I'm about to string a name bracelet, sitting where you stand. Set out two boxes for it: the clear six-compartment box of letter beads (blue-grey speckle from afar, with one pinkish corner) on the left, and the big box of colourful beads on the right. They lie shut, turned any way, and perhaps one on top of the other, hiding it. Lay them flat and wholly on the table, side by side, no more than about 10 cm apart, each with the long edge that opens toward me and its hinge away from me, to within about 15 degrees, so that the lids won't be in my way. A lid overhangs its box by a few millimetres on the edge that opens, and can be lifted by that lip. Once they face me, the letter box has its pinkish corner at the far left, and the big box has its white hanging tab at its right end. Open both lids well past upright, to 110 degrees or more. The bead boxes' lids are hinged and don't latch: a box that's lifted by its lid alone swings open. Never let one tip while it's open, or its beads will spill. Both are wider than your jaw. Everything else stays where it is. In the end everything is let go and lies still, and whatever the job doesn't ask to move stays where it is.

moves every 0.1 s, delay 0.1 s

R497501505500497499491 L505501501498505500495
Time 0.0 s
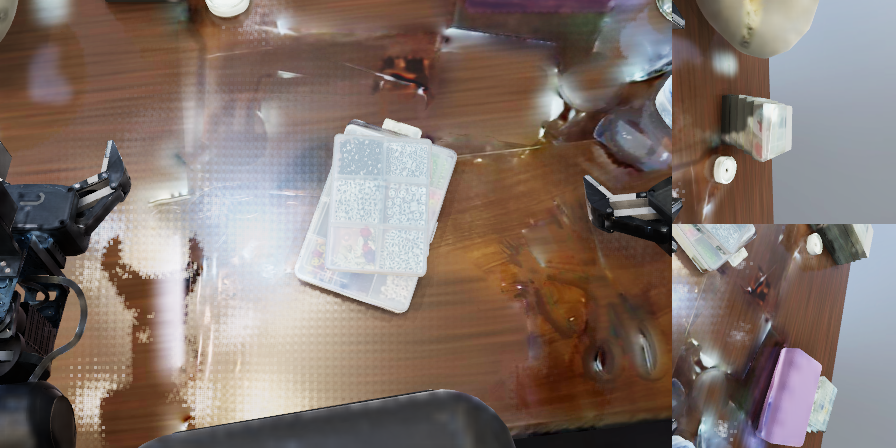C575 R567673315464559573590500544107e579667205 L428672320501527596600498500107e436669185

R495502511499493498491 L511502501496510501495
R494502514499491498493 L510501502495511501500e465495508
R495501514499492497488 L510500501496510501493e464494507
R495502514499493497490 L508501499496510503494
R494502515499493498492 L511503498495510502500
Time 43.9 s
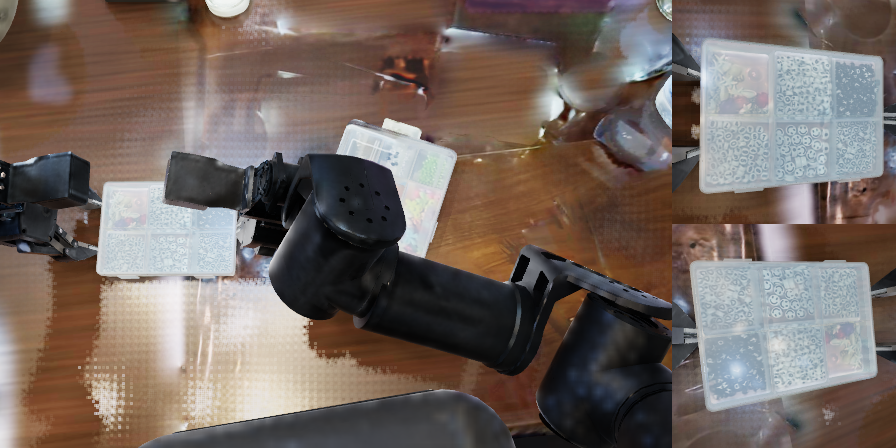C575 R469713303459591504510499600000e554662259 L423713304540592500500500400049e380609239

R514502501 L487502499
R510491501 L490490499
R506479500 L494478500
R504472502 L495471502
R504471503 L496471502
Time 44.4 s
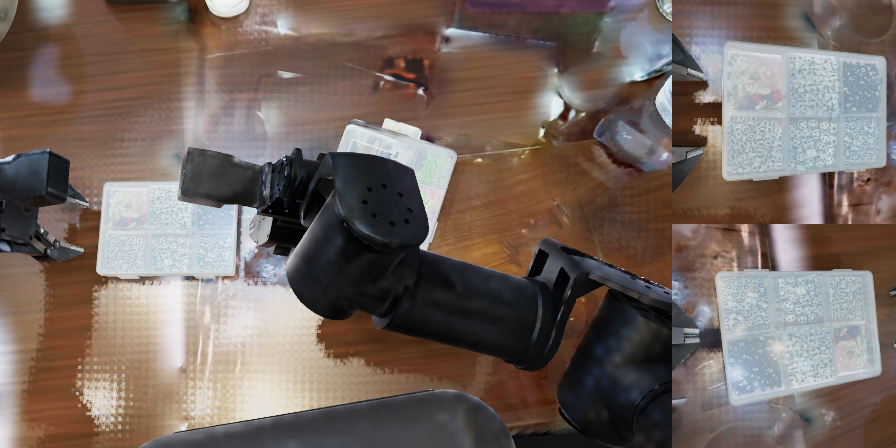C575 R474708303459591503510501600000e558661261 L419708303540591499500499400049e378608236

R503483503 L497482502
R502494504 L499493502
R502500502
R502500501
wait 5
R505499500500502500500 L505499501500499499488
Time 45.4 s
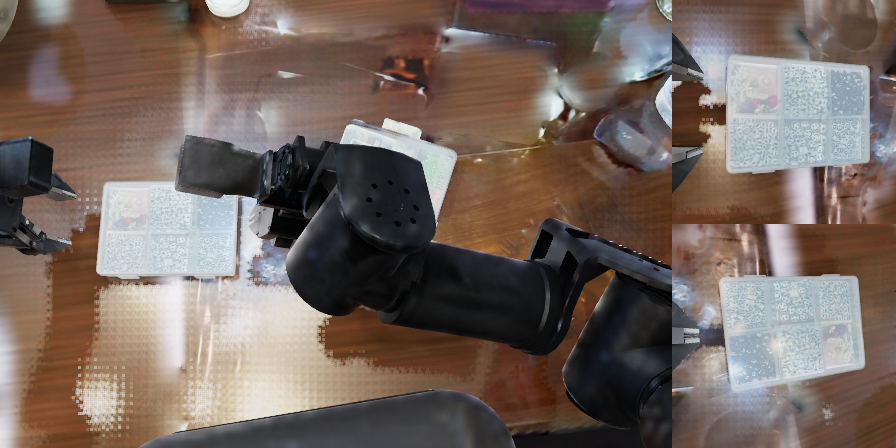C575 R475702303459591504510500600000e559659264 L419702304540591500500500400049e377606234

R510498500501504501500 L511498502500498499489
R513497499501504501500 L516497503500498498492
R514498498500504501500 L518497503500498498500
R513498499501504502500 L516497504
R514499499501504502500 L517497503501499498500
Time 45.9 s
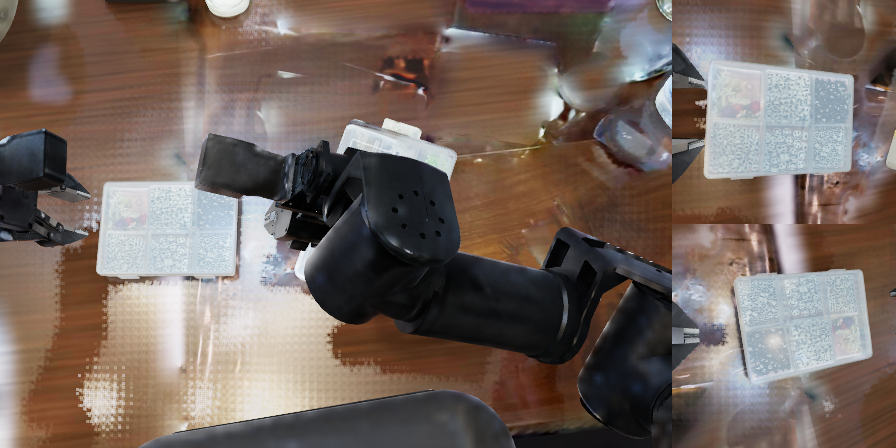C575 R480701303458590508515499599000e563660262 L424701305542591502505500400038e377606235

R514499498500504501500 L517497504501498498500
R511499499 L513499501
R510499500500503501500 L514499501500499499489
R512499500501504502500e505507485 L515498502500498498489
R513499499501504502500e506508483 L517498502500499498493
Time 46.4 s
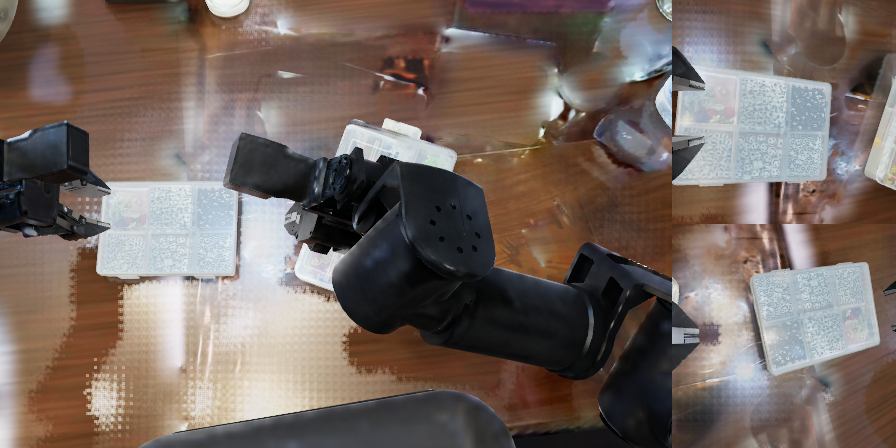C575 R486700303456589512521498598000e567662258 L430700306544590504508501400032e378606237

R512501495499503501500 L517499502500499498500
R513499498500503501500 L517499502500498498500
R514498499501504502500 L516499502
R514499499500504502500e505506483 L517498502500499498500
R510500498500503501500 L514498502e502506502
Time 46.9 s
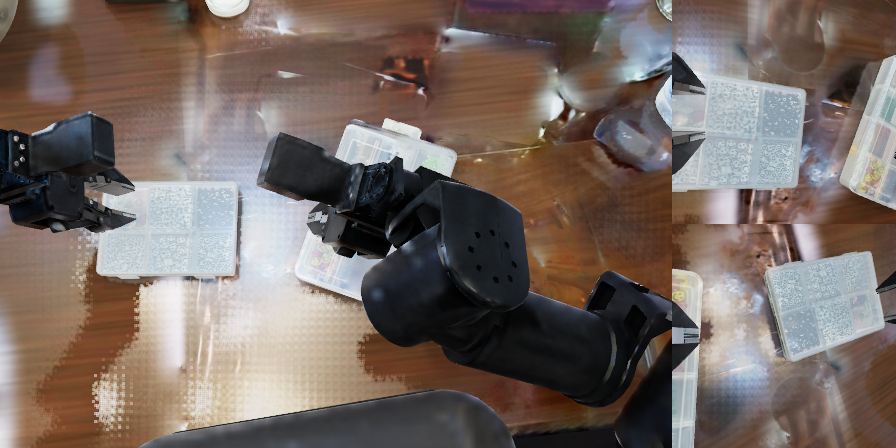C575 R492698303455588515527497596000e571664252 L437699308546589506511501401028e379606239

R509502497500503501500 L513500501500498499489
R510500498500503501500 L516500501500498498489
R513500499500504501500 L518500501500499498493
R514500499501504502500e502506480 L517500502500498498500
R514500499501504502500e501507477 L517500502
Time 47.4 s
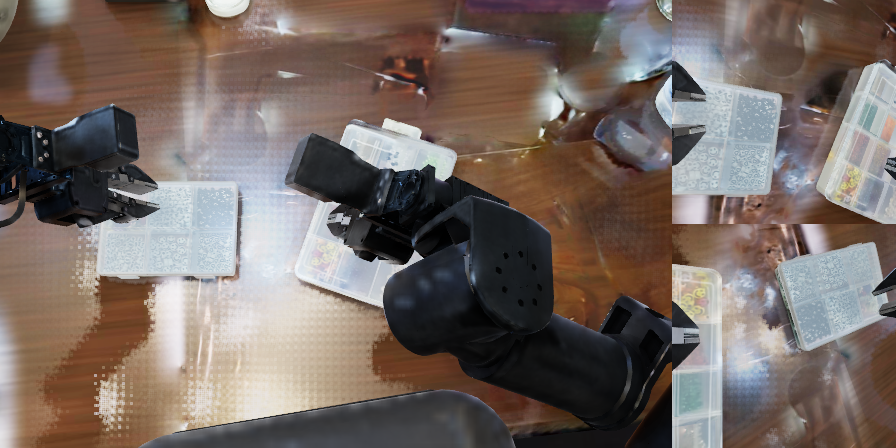C575 R498698303454587519533497594000e574666246 L444698309548587508515501401018e380608241

R512502495499504502500 L517500502500499499500
R511500497499504502500 L517499502500498498500
R509500499500503501500 L513500500
R511501499501503501500e497504482 L513501501500499499490
R512501499501503501500e496505477 L516501501500498499490
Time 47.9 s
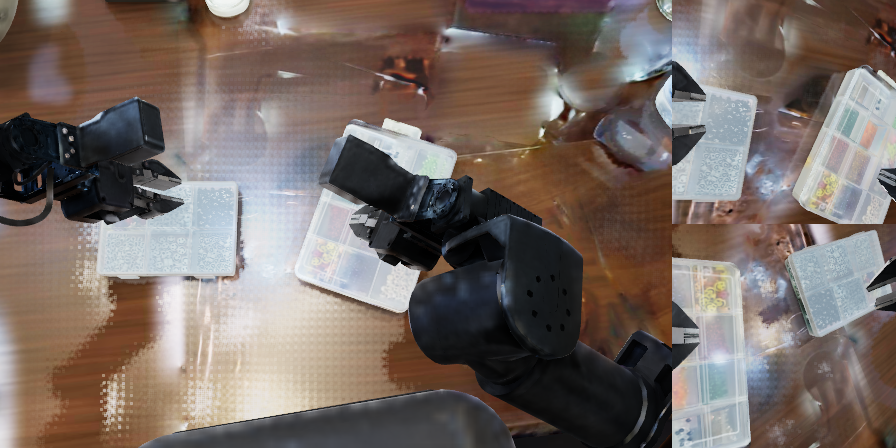C575 R504698302453585523539497592000e575668238 L451698310550586510518501402016e382609243

R511503496499504502500 L518501501500498498494
R512502497499504502500 L517501501
R512501498500504502500 L516501502500499498500
R513501499501504501500 L517501502500498498500
R513502498500504501500e496502479 L516502502500498498500
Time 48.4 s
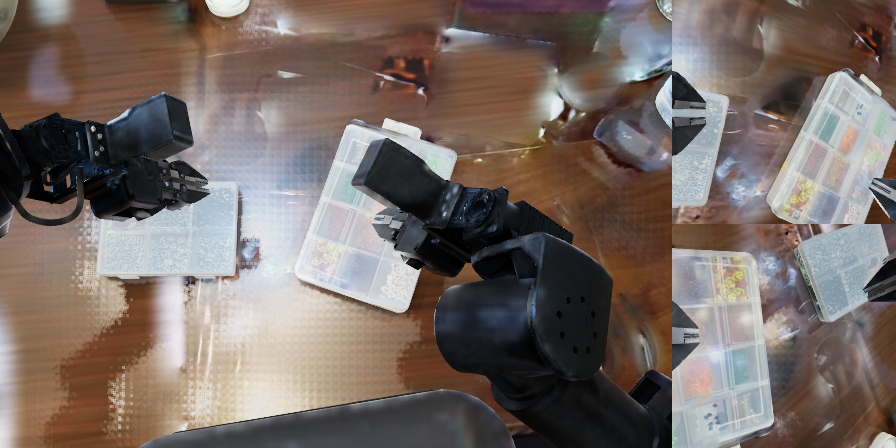C575 R510698302453584526544497590000e576669229 L458698312551585512522501402006e385610246

R510502498500503501500e494502481 L513501501
R508503497499504502500 L513502501500499499494
R511502498500504502500 L515503502500498499494e505510504
R512502499501504502500 L517503501500498498500e506511504
R513503498500504502500 L517502501500498498500
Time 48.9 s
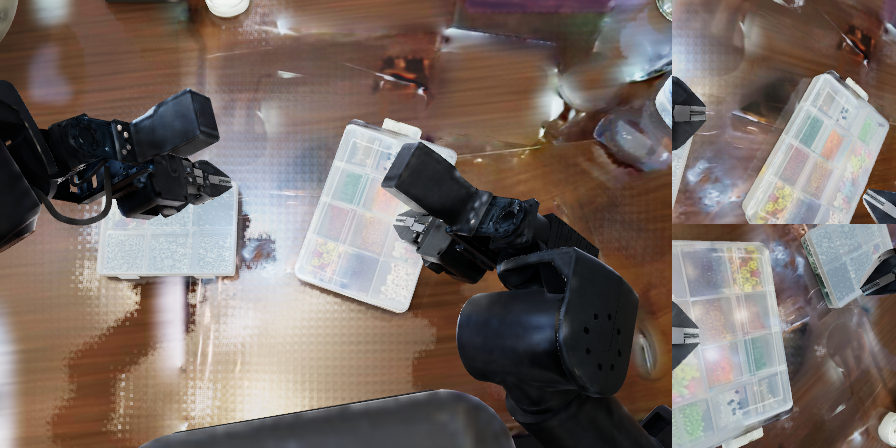C575 R516699302452583530550497587000e575670221 L465698313553584515525501403000e387613249

R512503498500504502500 L516502501500498498500
R513502499501504501500 L517502502
R512502498500504501500 L515503501500498499500
R510502499500503502500 L513502501
R508502499500503502500 L512502501499499498500
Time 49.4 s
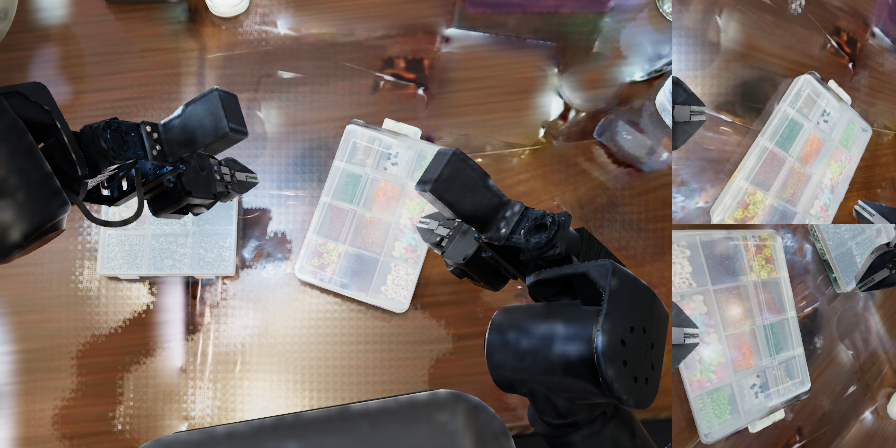C575 R522700301452581533555498584000e576669214 L472699314554582517529501404000e390616252

R509502499500503501500 L512503501
R507502499500503501500e506498495 L511503501500498499500
R507502500e507497496 L511502501
R509501500501502500500 L510502500500499499500
R507501500 L509502500
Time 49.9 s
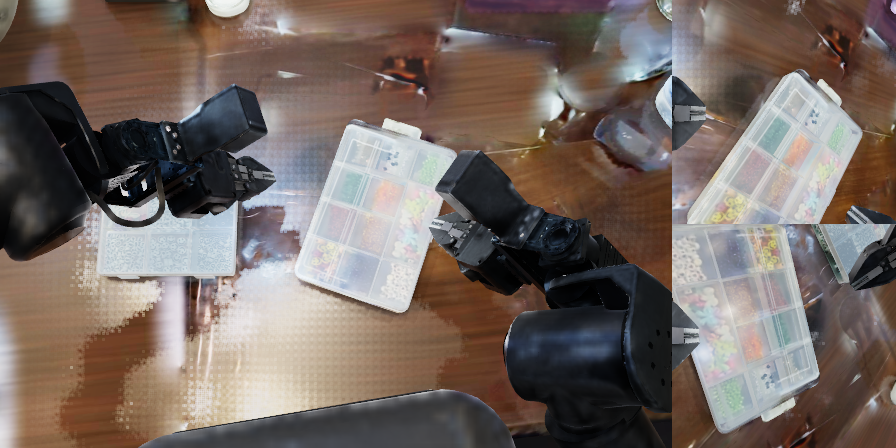C575 R526700301452580536558499581000e577668211 L476700315555582518531501405000e392617253

R505502498500502501500 L507502500
R505501499 L507501500500499499500
R504501499500502501500e507498499 L507501501
R504501500e508498500 L507502500
R506501500 L507502500499499499500
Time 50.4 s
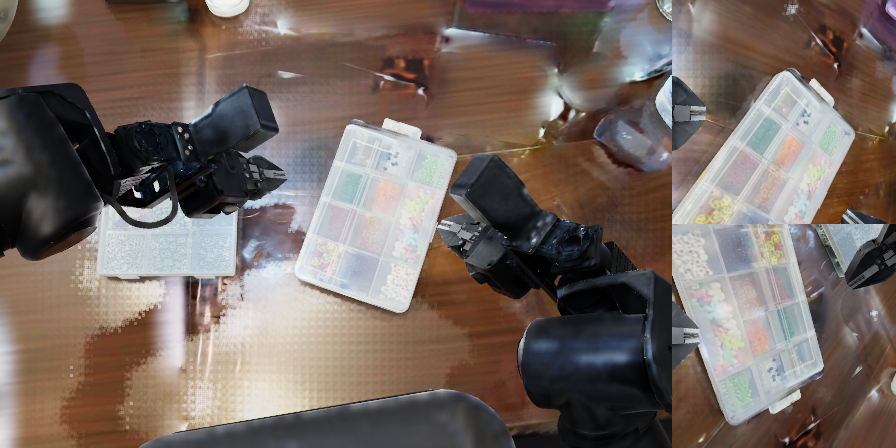C575 R528701301452579537560499580000e578668208 L479700315555581519532501405000e394618254

R506501500500502500500 L506502500
R505501500 L506502500
R504501500 L507502500
R504501500501502501500 L506502500500499499500e503507499
R504501500 L506501500e502507499
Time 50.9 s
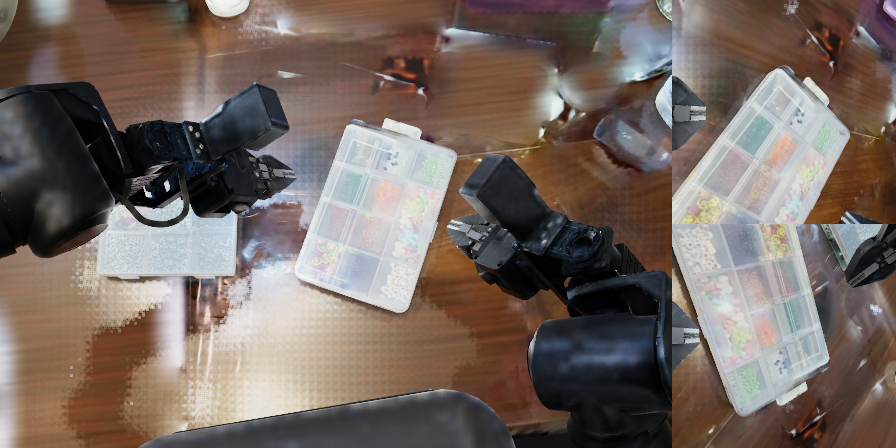C575 R530701301453579539562499578000e579667208 L482701316556581520533500406000e395619256

R504502498e508497499 L506502500
R503501499e510497501 L507501500
R505501500 L504501500
L502501499
hold
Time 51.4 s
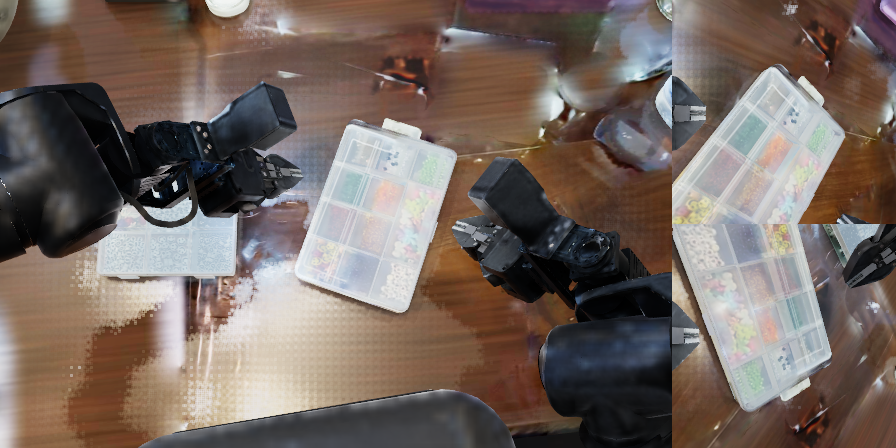C575 R531701301453579540563499578000e581666206 L484701316556580520534500406000e396621256

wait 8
R499504497499501500500 L502504496500499499500
R498508494 L505507492
R497507494 L504506491
R497509496 L501509496
R498513498 L500513498
R499513498e505498499 L499514498
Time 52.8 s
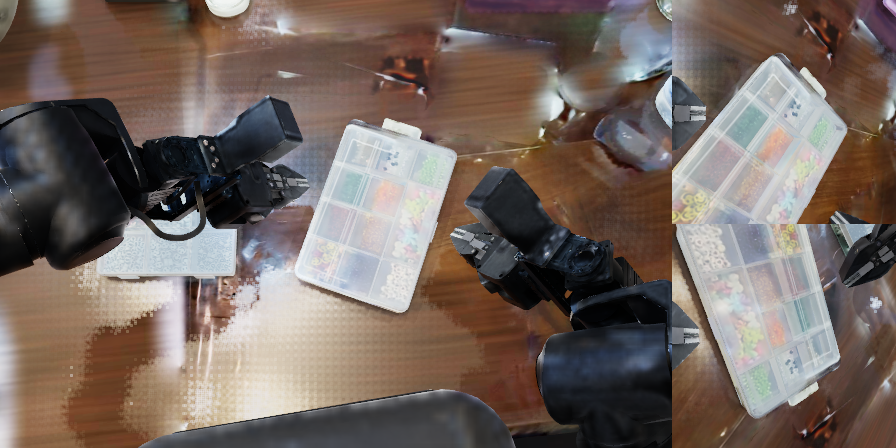C575 R531705299453579540563499577000e580666204 L485704314557580521535500406000e396623255

R500513498e508498502 L500513498
R502513499499500499500 L499514499
R502512499 L499513499
R498508501 L502510498
R496506501 L504507498
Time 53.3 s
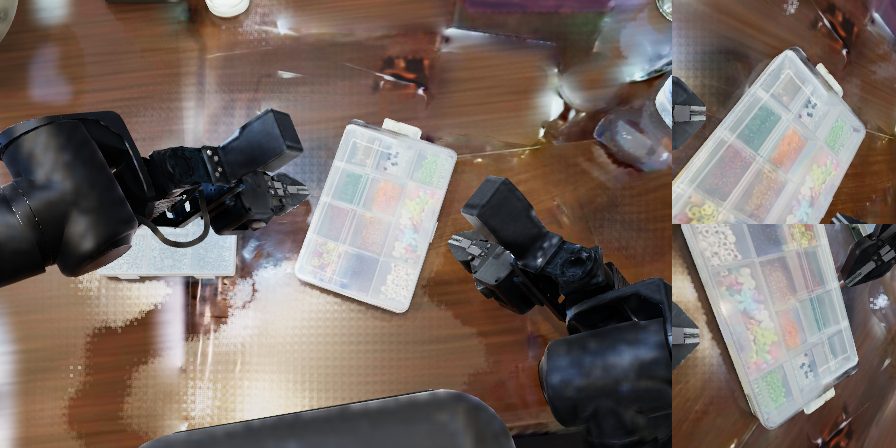C575 R532711299454580539564499577000e582665203 L485710314557580521535499406000e398626255

R490502503 L508504496
R487500504e501503512 L510501496
R485497506e502503515 L513499494
R487495506 L514498494
R489494505 L511498496
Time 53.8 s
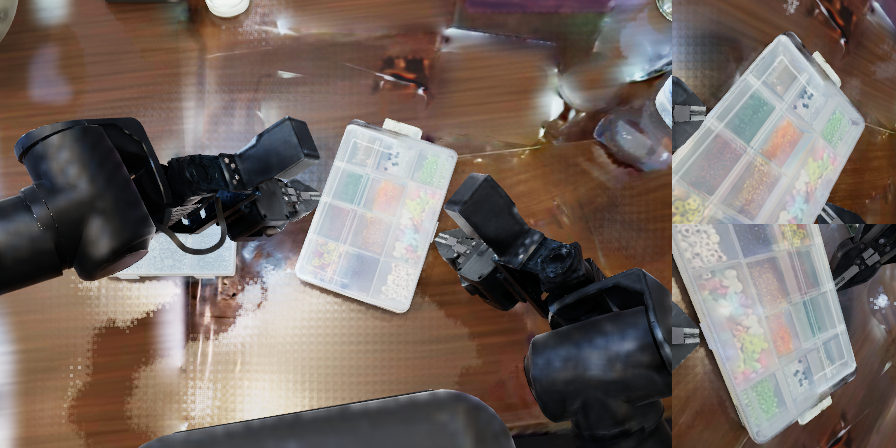C575 R527712300454580539564500577000e581666206 L489712313556580521535500406000e400628256

R491496500500502500500 L509499499500503499500
R490496497500504501500 L510498501500504498500
R485495492500507502500 L510498505500505498500
R482495489501509503500 L511499508500506499500
R479495488500510503500 L513499510500506499500
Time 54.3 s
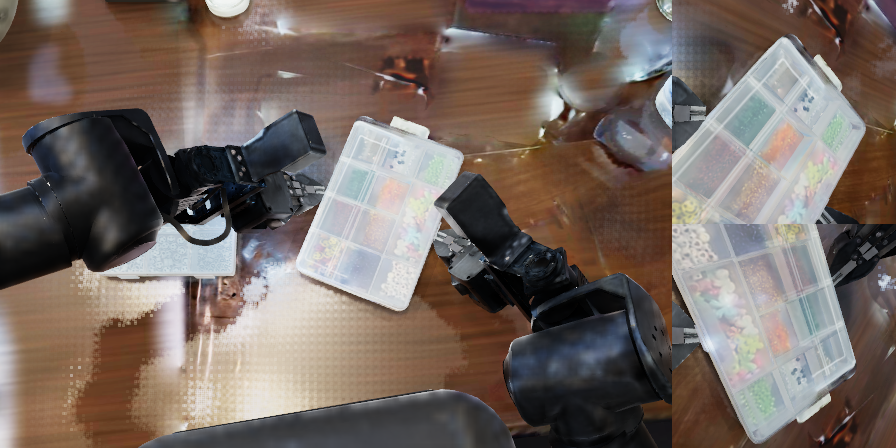C575 R527712300461581544572498570000e577667205 L490712315556580520532501405000e402628258

R480496488500511503500e477501485 L515498509499507498500
R477496489500510504500e477500486 L515498509499507499500
R478496490500510503500 L516499507500507499500e515505507
R483496495500506503500 L513499502500505498500e509506503
R482496495500506503500 L514499500499504498500
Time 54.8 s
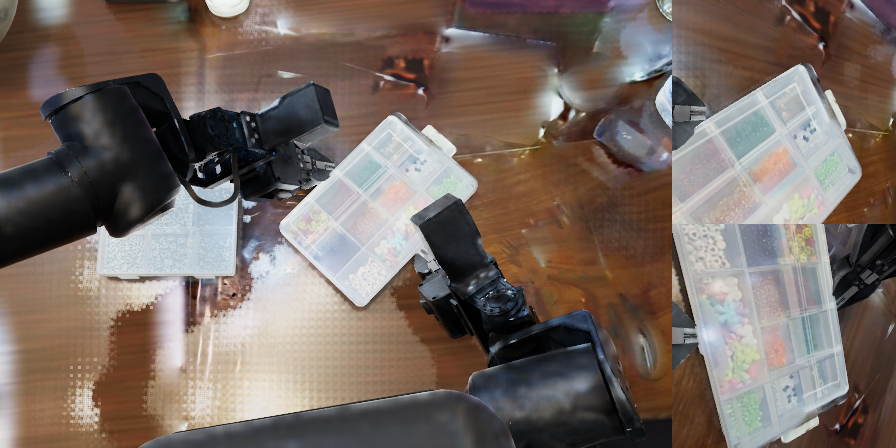C575 R521712295470581551584498554000e565667197 L493712323557581515524502403000e408628262

R484496497501509502500 L516499502498506498500
R483496497500506503500e490499497 L515499500499505498500
R484495498500506503500 L515500499499505499500
R486495500502509501500 L516500501499506499500
R488495501502506502500 L514500499499505499500
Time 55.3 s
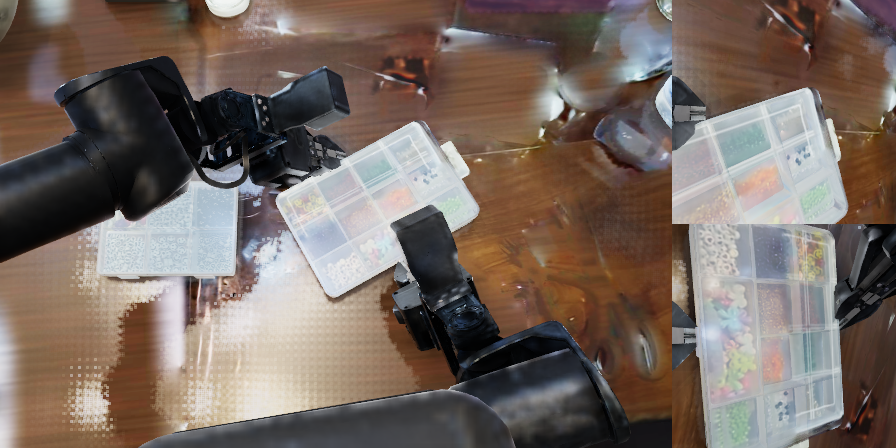C575 R516713292477581554591499541000e559667195 L497712326559580512519501402000e413628265

R488496502501506502500 L513500498499505499500
R486496502501510501500e501503507 L515501499499507499500
R486496504501510501500 L517501500499512500500
R491497506502508500500 L515501499499516500500
R492496506502506501500 L512501498499514500500
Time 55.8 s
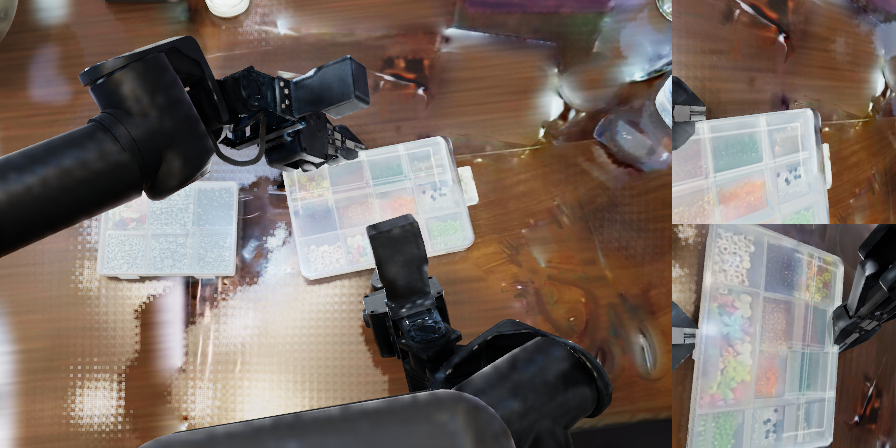C575 R510713291484581557596499527000e559667196 L502712329560580504505501400000e420628268

R492496505501505501500 L510501496499510500500
R495495506501503501500 L507501495499506500500
R497495506 L504501495
R498496500 L503500500
R498496494 L504499506
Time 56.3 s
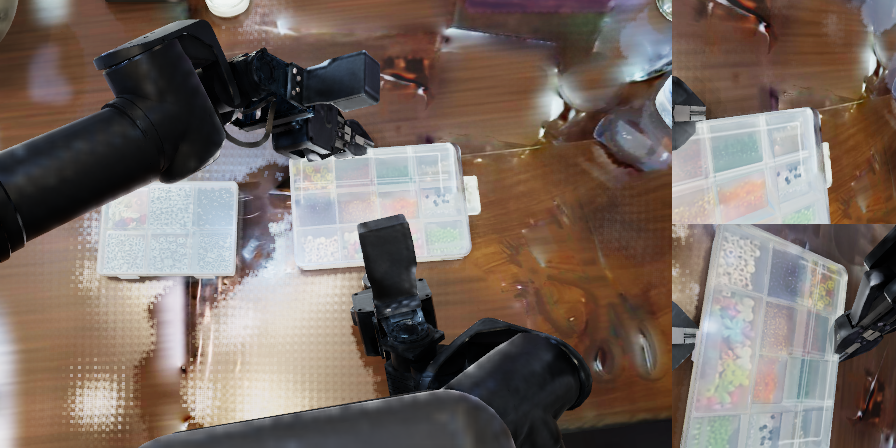C575 R508713291487581557597500522000e559667197 L504712330560580497495500400000e426628270

R498497494e515499500 L503499505
R498500490e518500501 L500499508e506505499
R501501491 L500498510e508505499
R498500491 L502498509
R498489494503500500500 L501489506
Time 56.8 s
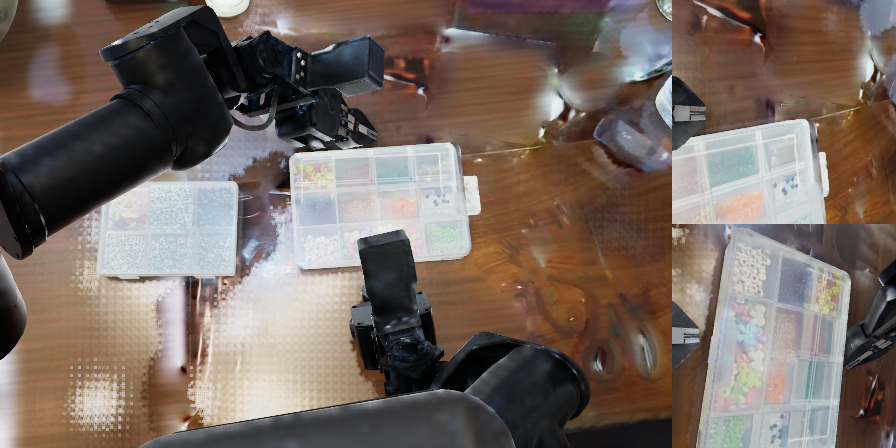C575 R508712287487580558598500522000e565667196 L505711333560580496493499400000e430629271

R499478496506500501500e520498501 L500480504
R498474495506499502500e524498503 L500473505
R500475497506498501500 L498473506
R498483499504499501500 L498483504
R498494499 L499493503
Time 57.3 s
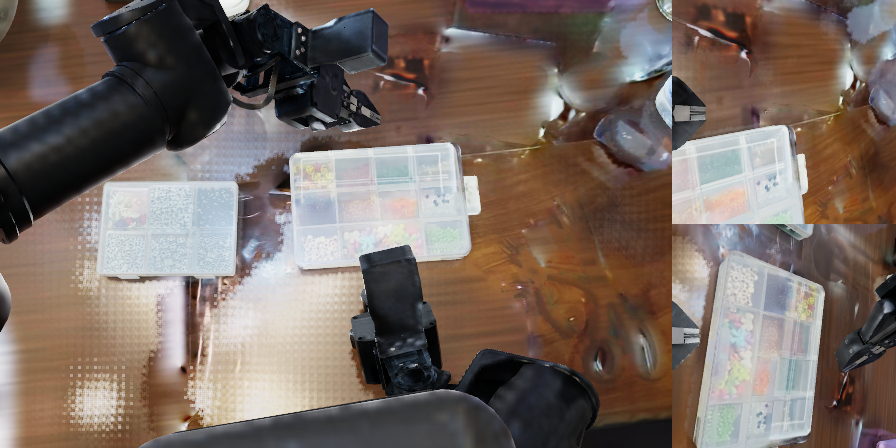C575 R507702286486575565598500522000e571665195 L506702335560580495493499400000e428625272

R499499499
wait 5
R501499497 L493499498500496500500
R503498495 L488498497500493500500
R504498493499499500500 L485497496500493499500
R505498493e516498504 L487496495501493499500
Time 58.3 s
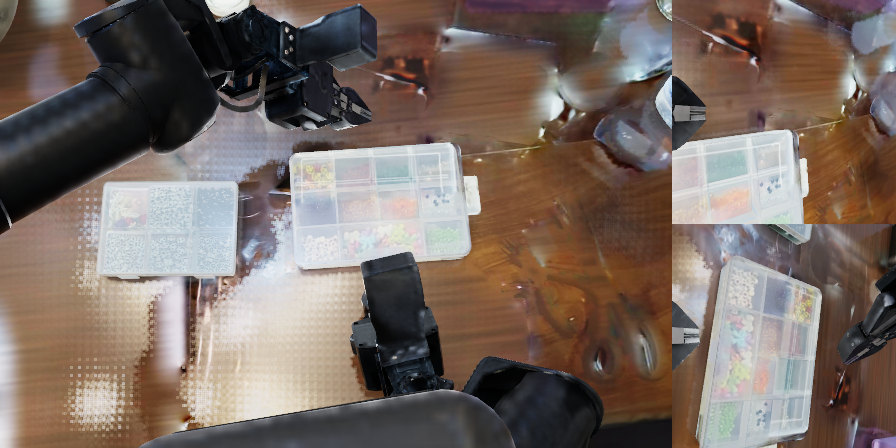C575 R508701284485574565597500522000e573665194 L503701335560580500500500400000e423624271

R505498494500499500500e519498506 L488498495500493500500
R505498497 L488498494500494500500
R504497497500498500500 L488498494500494500500
R504498495 L486498493500493500500
R505498496500499499500 L487498493500493499500
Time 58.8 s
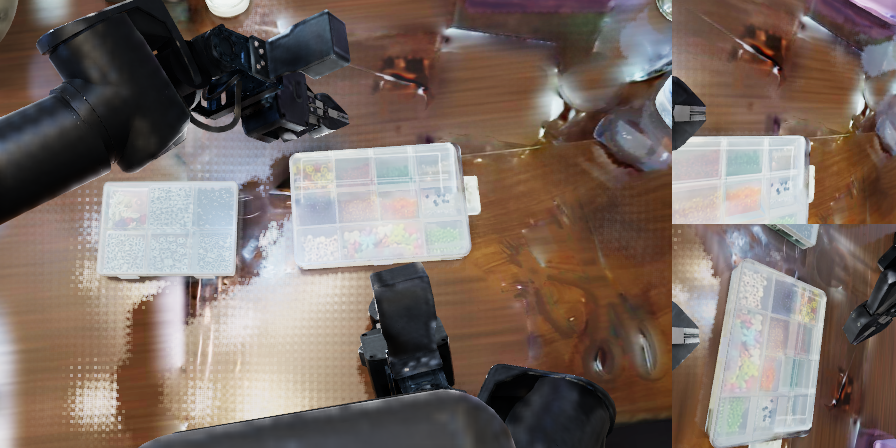C575 R510700281483574565597500525000e579663195 L496699333560580508513500401000e414624267

R504499496e514498506 L487498493500493499500
R505499497500499500500e515498507 L487499492500493500500
R505499498500498499500 L488499491500493500500
R504498498 L488499492500493500500
R505498498500499500500 L487499492500494500500
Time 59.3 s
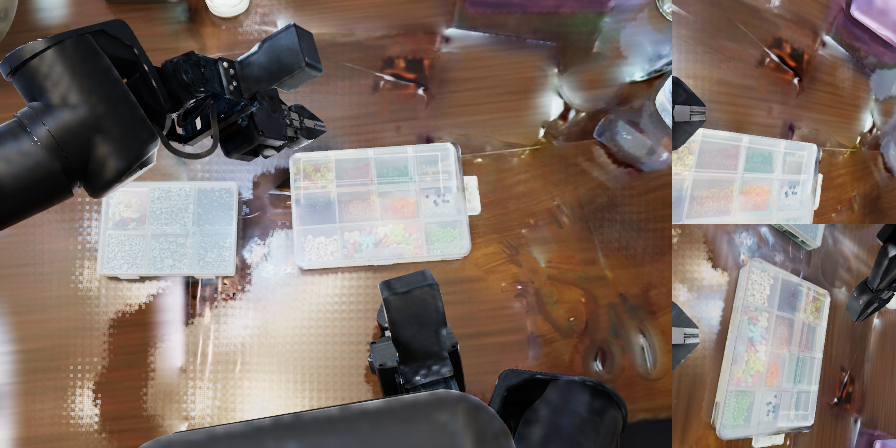C575 R511699279482575564596500527000e583662196 L489698329558580516526500403000e406624262

R505499497e511496503 L487498492500494499500
R504499498 L491499494500496499500e491506490
R503500499500499499500 L492500494500495500500e492507490
R503499499500498500500 L491500492500494500500
R505499499 L488500491499494500500
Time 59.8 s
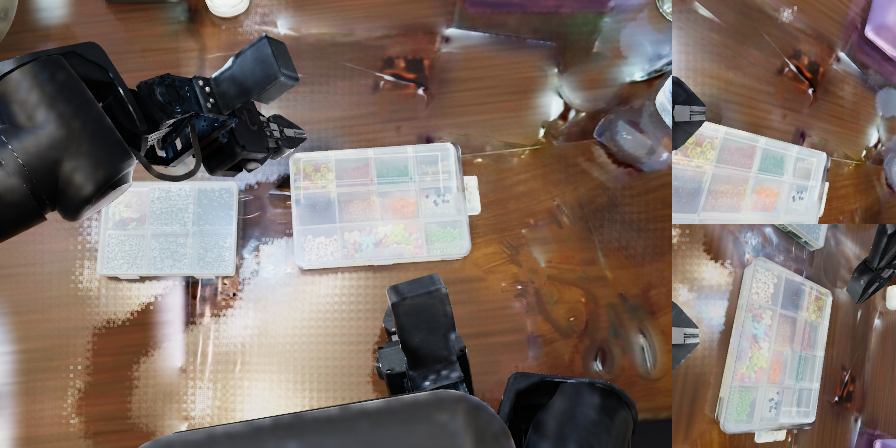C575 R513698278481575564596500528000e587661196 L484698326557579522536501407000e400625257

R505499499 L487500491499493500500
R504499499500499500500 L488499491500493499500
R503499499 L491500492500495499500
R504500500 L491500492500495500500
R503500500499499500500 L490500491500494500500
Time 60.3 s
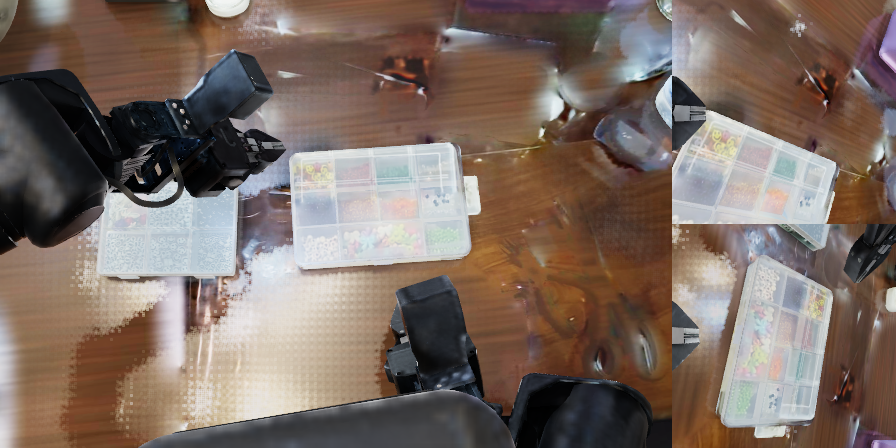C575 R515698278480575563595500530000e590660196 L478697323554579528546500411000e395626252

R503500500 L488500490500494500500
R504499502e508499506 L488501490500494500500
R504499501500499500500e509498507 L489500490500494500500
R504500502 L491500491500495500500
R503500502500499499500 L491501491500495500500
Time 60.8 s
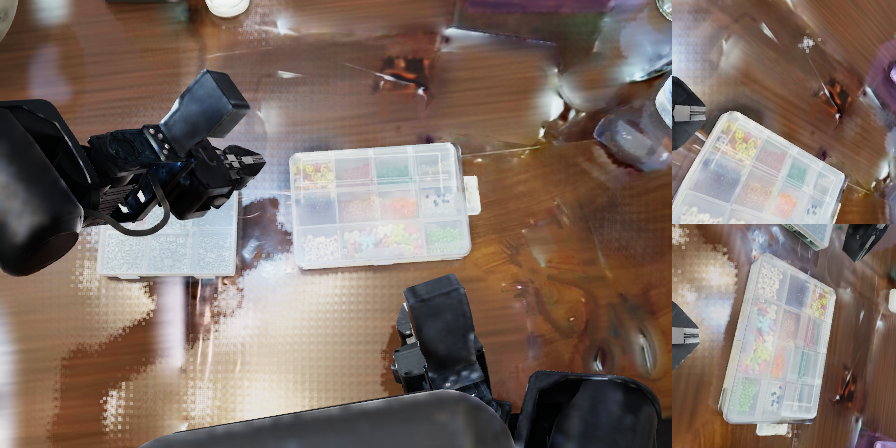C575 R516698277479575562595500531000e592659197 L473697318551579534555500417000e390626246

R502500502 L490501490500494500500
R503499503501499500500 L489501488500494500500
R503499503 L489501488500494500500
R504500502500499500500 L489501489500494500500
R502500501 L491501491500494499500
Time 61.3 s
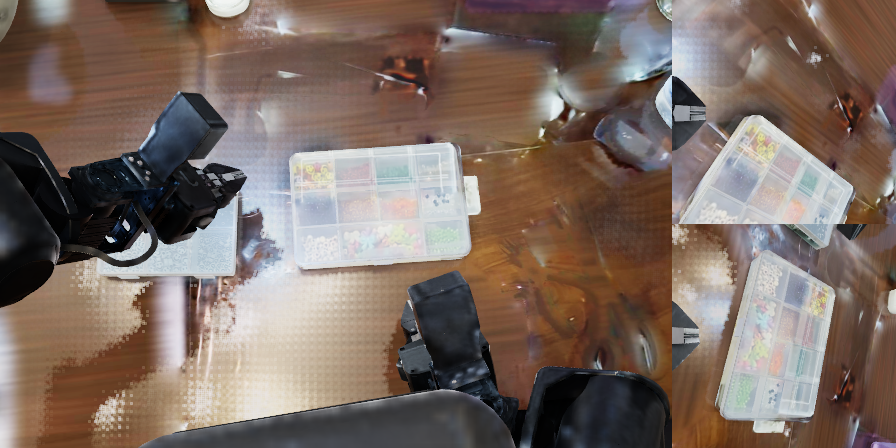C575 R517698278478575562594500533000e594658198 L468697314547579540564501423000e386626240

R503501502500499499500 L492501490500494499500
R502501503e506499508 L491501488500494500500
R502501504500499500500e507499509 L491501487500494500500
R502501504 L491501488500494500500
R502501504500499500500 L490502488499494500500
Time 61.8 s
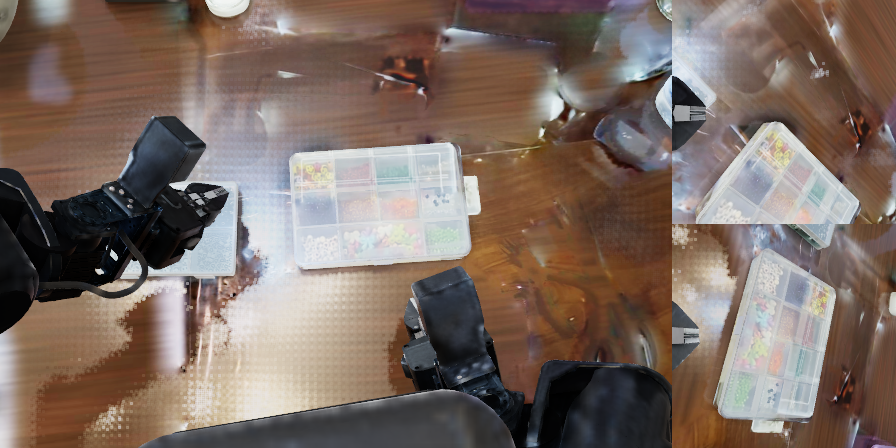C575 R518698279477576561594500535000e596658200 L463698308542579545572501431000e383626233

R502501504 L491501489500495499500e495503485
R503502504500499499500 L492501489500494499500e495503484
R501502504 L492502487500494500500
R501502505500499500500 L492502486500494500500
R501502505e504500508 L492502487500494500500
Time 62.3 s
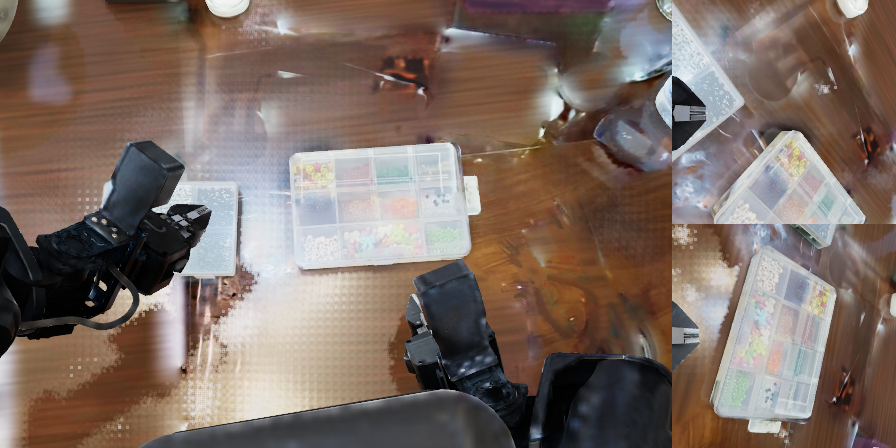C575 R518698280476576561593500536000e597658202 L458698303537579549579500439000e380626226

R502502505500499499500 L492502487500494500500
R502502505 L492502487500494500500
R500501505 L493502486499494499500
R500502505500499500500 L493502486499494499500
R500502506 L493502486500494500500
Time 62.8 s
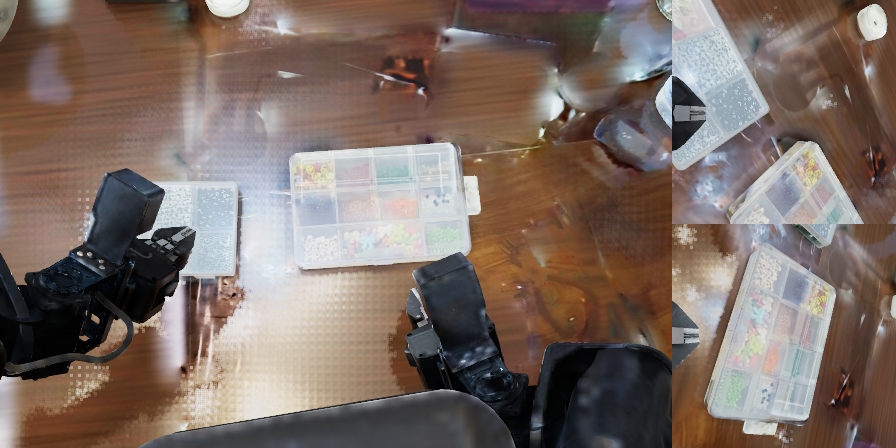C575 R519699282476576560593500538000e597658205 L454699297532579553586500449000e377624220

R500502506500499500500 L494503486500495500500
R500502505 L495503486499495500500
R500501505 L494503487499495500500
R500501505500499499500 L496503489500496500500
R500501505 L496503489500497500500
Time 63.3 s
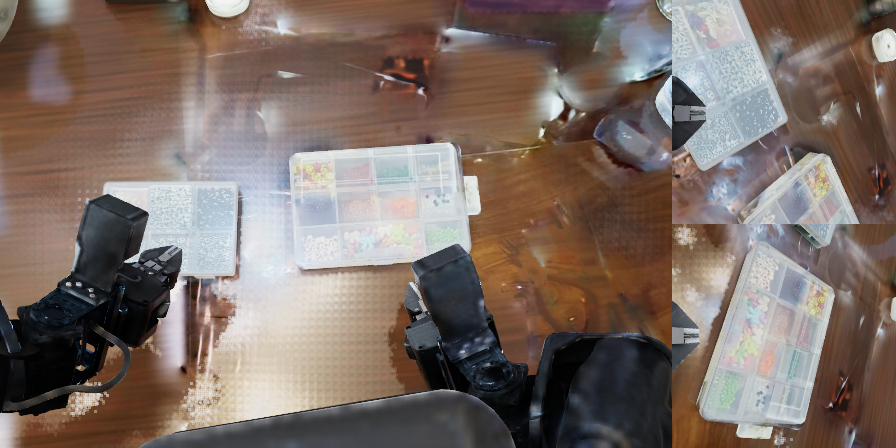C575 R518700284475576560592500539000e597659206 L451699292527579556590500457000e376623215

R500501505 L497502490499497500500
R499501504 L497502491499497500500
R498501503 L498502492500497500500
R498501503500499501500e502500506 L497503492
R499501503e502500506 L498502492500498500500
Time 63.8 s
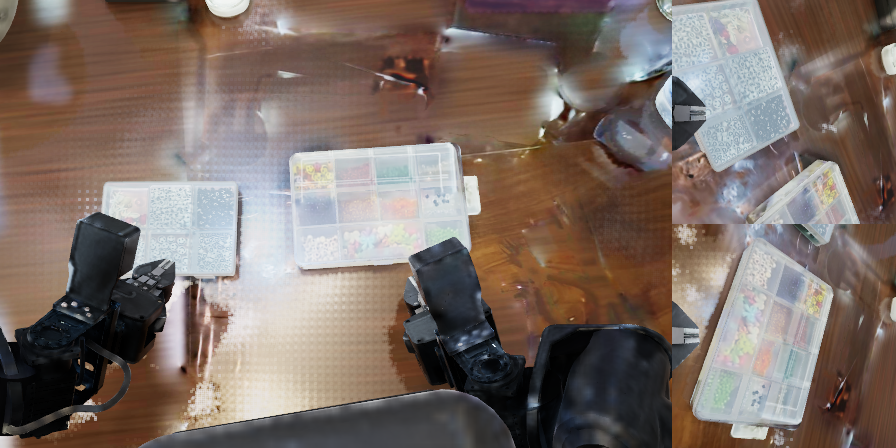C575 R518700285474576560592500540000e597660208 L450700288523579557592500462000e375621212

R500501503 L498501493500497500500
R500501503 L499502493
R499501502 L499502493499498500500
R499501502 L498502494
R498501502 L498501494500498499500
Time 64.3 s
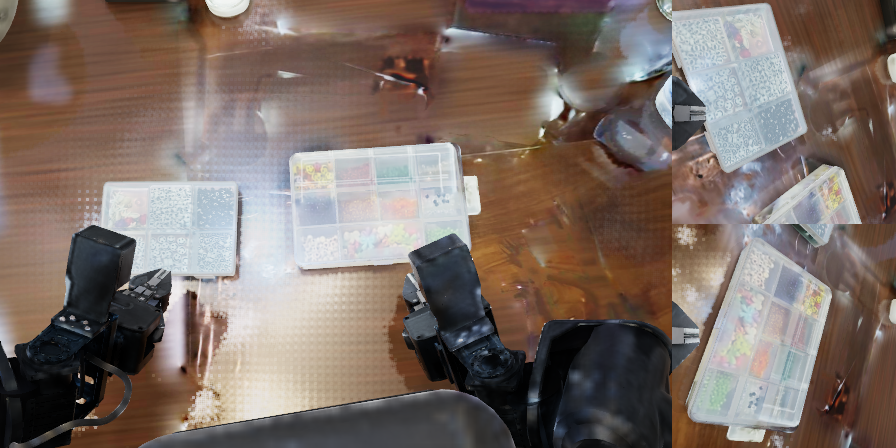C575 R518700286474576560591500541000e597659209 L449700286521579558594500466000e374621211

R498501502 L498501494500498500500
R498501502499499500500 L498502493499498500500
R499501503 L499502493500498500500
R500500505 L498502493500497500500
R499501503 L499502493
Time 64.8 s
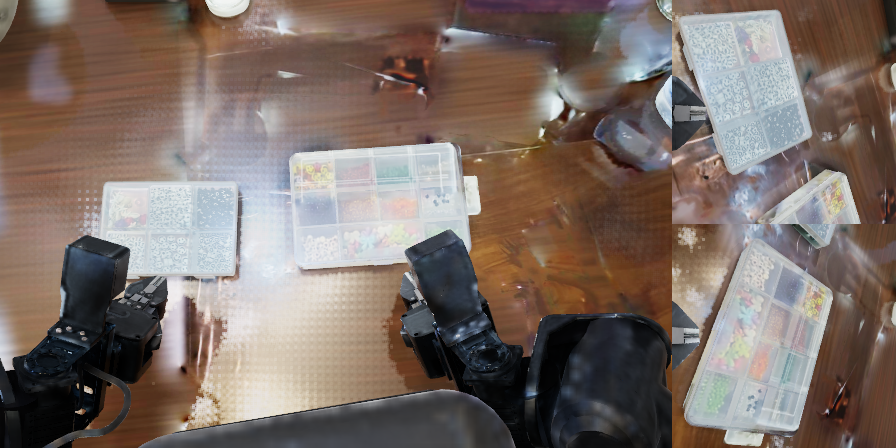C575 R517701287473577559591500542000e597660210 L448701284519578559595500469000e374620209

L499501496
L500500498
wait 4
R500501500 L500503499
R500503501 L500504500
R500504500 L500506500
